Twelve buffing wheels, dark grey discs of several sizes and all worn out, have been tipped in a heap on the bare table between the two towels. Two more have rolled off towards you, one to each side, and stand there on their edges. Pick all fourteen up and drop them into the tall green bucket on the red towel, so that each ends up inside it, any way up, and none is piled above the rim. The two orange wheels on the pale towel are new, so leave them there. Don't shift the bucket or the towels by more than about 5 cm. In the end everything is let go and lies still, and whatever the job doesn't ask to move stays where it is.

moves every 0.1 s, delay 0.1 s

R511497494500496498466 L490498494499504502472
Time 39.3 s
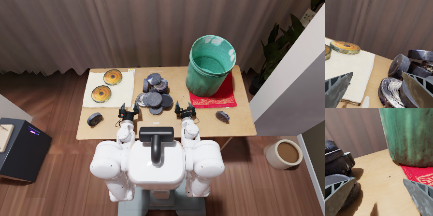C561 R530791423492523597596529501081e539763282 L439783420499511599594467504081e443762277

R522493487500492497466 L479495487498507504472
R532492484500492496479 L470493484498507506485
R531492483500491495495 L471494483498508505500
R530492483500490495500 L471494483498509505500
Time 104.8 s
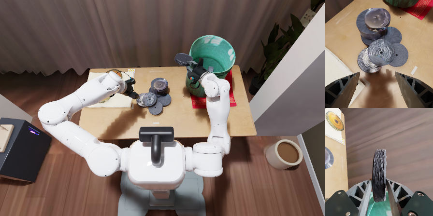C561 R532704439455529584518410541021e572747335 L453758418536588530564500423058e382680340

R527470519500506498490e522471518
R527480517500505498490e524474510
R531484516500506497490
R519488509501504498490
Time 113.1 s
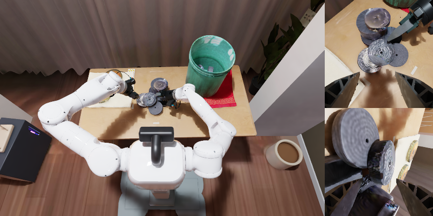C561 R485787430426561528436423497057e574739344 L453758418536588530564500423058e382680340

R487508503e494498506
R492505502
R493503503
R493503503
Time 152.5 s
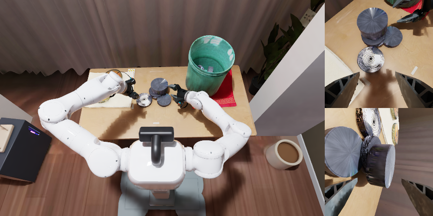C561 R506782441431543558469410530076e589730338 L453758418536588530565500424058e384676340

R496501500
R497499499
R498499499
R498499499
R498499500
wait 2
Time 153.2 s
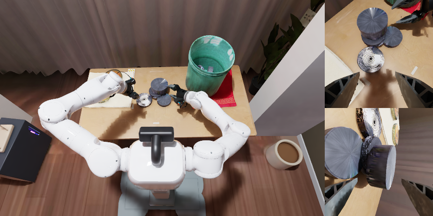C561 R505782441430543557469410530076e588731339 L453758418536588530565500424058e384676340

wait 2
R493504504500501501500
R485508508500502502500
R488507505
R490506504500501500500
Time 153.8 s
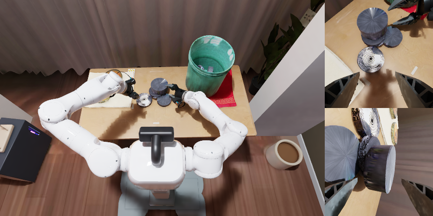C561 R502784443430542559471409530076e585732340 L453758418536588530565500424058e384676340

R491507507500502500500
R489507507
R493504505
R495503504
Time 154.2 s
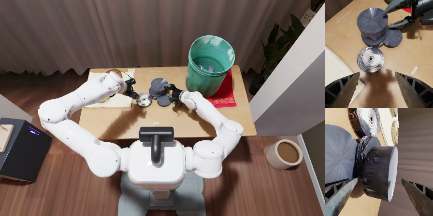C561 R499786445431541560472409531076e582734342 L453758418536588530565500424058e384676340

R495503505
R495504505
R494503504
R495503503
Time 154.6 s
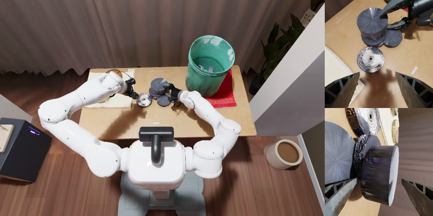C561 R497787447431541560472409531076e579735344 L453758418536588530565500424058e384676340

R496502502500500500460
R497502502500500500460
R499501501500500500460
R500500501500500500460
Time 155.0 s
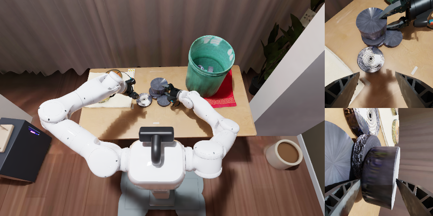C561 R495788448431541560472409531057e578735345 L453758418536588530565500424058e384676340

R500500500500500500460
R500500500500500500460
R502488500
R503476500
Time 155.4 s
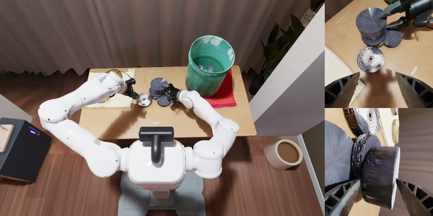C561 R495787447431542559472409532057e579734344 L453758418536588530565500424058e384676340

R509458502501501501490
R514449502502502501490
R517443502503502501490
R517441500504501502490
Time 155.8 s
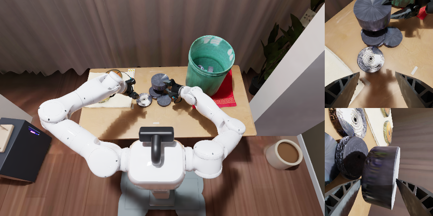C561 R499770447431541560474409531057e585729343 L453758418536588530565500424058e384676340

R518440501504501503490
R520441501503502503490
R520441501503502502490
R520441500504501502490
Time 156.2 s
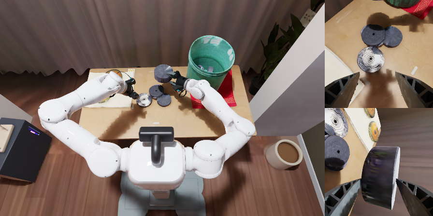C561 R504749447431536562477407529057e592723340 L453758418536588530565500424058e384676340

R521441501504501502490e511488493
R521442501503502501490e509489494
R522442501502503502490
R524443501502502501490
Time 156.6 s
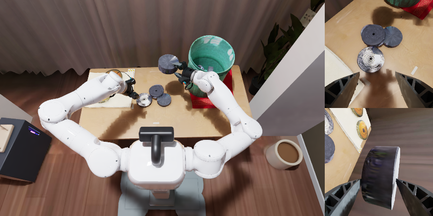C561 R512727446431532564480406526057e597718338 L453758418536588530565500424058e384676340

R529444503502503500490
R532446504501503500490
R537451505501504500490
R541455506501504499490
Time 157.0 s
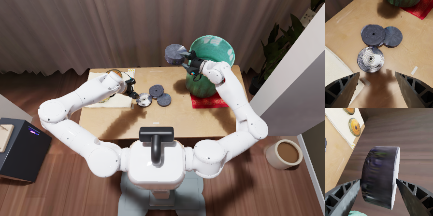C561 R523707447432532566481405527057e600711337 L453758418536588530565500424058e384676340

R538467506500503499490
R535475507501503500490
R534484506500503500490
R535487506500503500490
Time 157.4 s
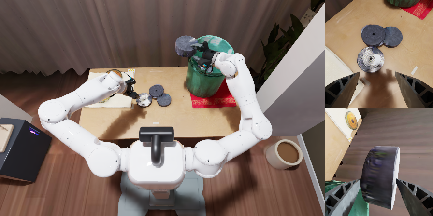C561 R537696449435533569481406528057e601706336 L453758418536588530565500424058e384676340

R536490506500503499490
R536494506499503499490
R534496506e500501500
R528498505500503500490e500502500
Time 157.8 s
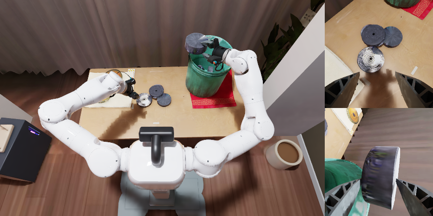C561 R551693451438535570481406529057e602704335 L453758418536588530565500424058e384676340

R521500505
R512501502
R511500502
R511499502
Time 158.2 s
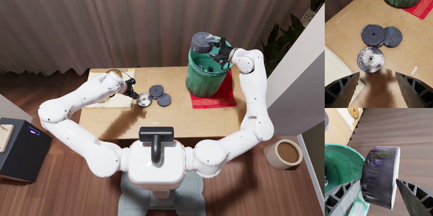C561 R558694453439535571481406530057e602704335 L453758418536588530565500424058e384676340

R512500502
R509499502
R507499501
R507499501500501501490
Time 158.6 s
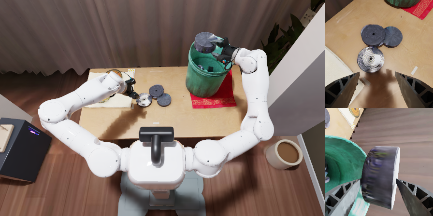C561 R562694453440535572481406530057e602704335 L453758418536588530565500424058e384676340

R507499501
R508499501
R505499500501501500523
R502498500501500500523
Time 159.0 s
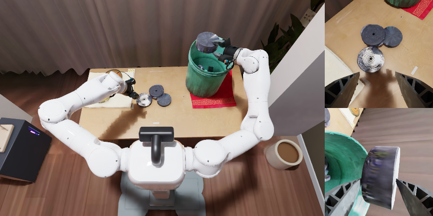C561 R564694454440535572482406530058e602704336 L453758418536588530565500424058e384676340

R502499500500500500519
hold
hold
hold
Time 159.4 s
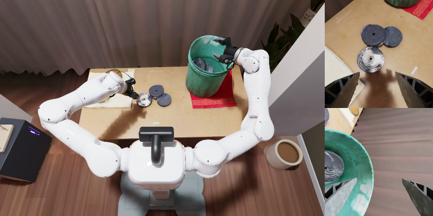C561 R565694454440534572482406529078e602704335 L453758418536588530565500424058e384676340

hold
hold
hold
hold
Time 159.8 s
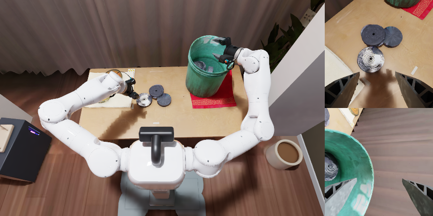C561 R565694454440534572482406530078e602704335 L453758418536588530565500424058e384676340

hold
R488499492501501500500 L504505502503503503500
R476498485501502501500 L507509503506505505500
R470501480502504500500 L510512501506506506500
R472505480504506501500 L509512502506506506500
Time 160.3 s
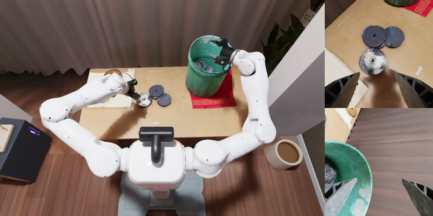C561 R557692450443531576486405529078e605705330 L455761420532588535560510421058e386676342

R472511479504507500500 L510511502507506506500
R474516480503508500500 L509512502507506506500
R474519481504508501500 L510512501506506506500
R476523482504509500500 L509512501506505506500
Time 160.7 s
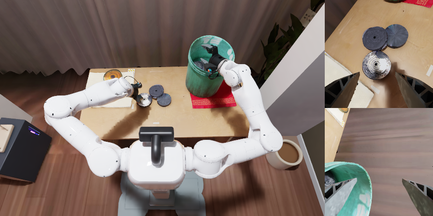C561 R547695444451525583491403524078e608705321 L458764422528587541553522418058e388676345

R478530482504508500500 L510512502506506506500
R479531483504507500500 L510513501506506506500
R483536485503507500500 L509512502507506507500
R484535486503506501500 L509512501506506507500
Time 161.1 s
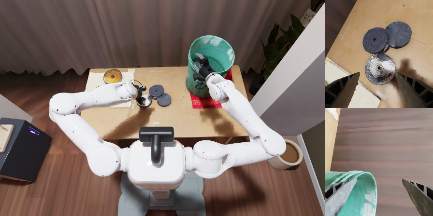C561 R540704438462518591495402517078e610705316 L462768423523584548544535417058e392677350

R489538487502505501500 L510512501506505506500
R490538487502504501500 L510512502507505506500
R493539488501502500500 L510513501506506506500
R494539489501501500500 L510513501506506506500
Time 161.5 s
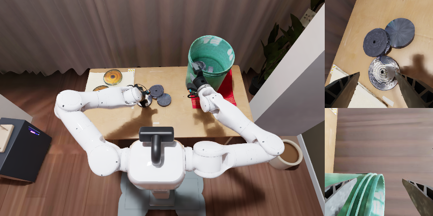C561 R536717434470512595498401512078e609708314 L466772425520581556534548419058e396678354

R498538490501500500500e498513494 L509512501506506506500
R498539489501499501500 L510512501506506506500
R502539490500498501500 L510512502507505506500
R503540489499497500500 L509512502507505506500
